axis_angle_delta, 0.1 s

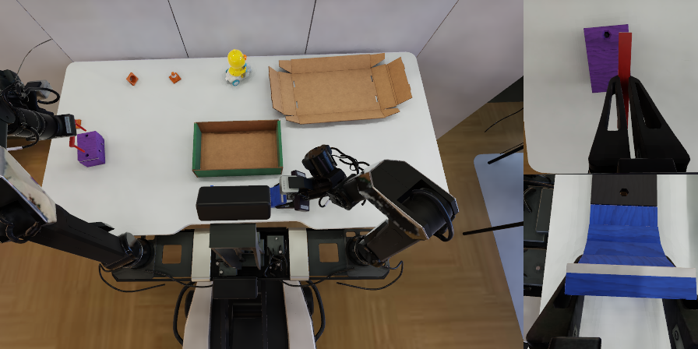R 147 -87 21, -3 76 -65, 100 5 1, 54. L 294 454 149, 35 4 -94, 12 -99 0, 8. Camera -48 -36 820, 31 0 -95, -1 -100 0

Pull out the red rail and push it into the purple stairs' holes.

right position: 0.0 0.0 0.0; gripper: 1.3
left position: 0.1 0.6 -1.3; rotation: -0.03 0.25 0.97 2.1; gripper: 0.0
